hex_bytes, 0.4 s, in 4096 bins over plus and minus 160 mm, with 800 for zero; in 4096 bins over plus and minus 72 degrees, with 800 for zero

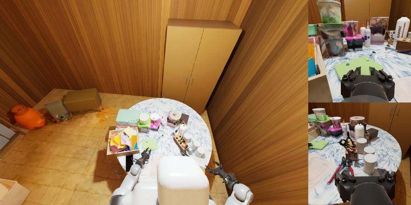R 511 1135 342, -28 59 76, 93 -3 37, 89. L -33 1291 538, 40 31 86, 91 0 -42, 29. Camera 1334, 1 72 69, 100 -1 0

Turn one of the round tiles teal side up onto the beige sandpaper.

8008008008008008000007BD7777F188C8007D8AD9
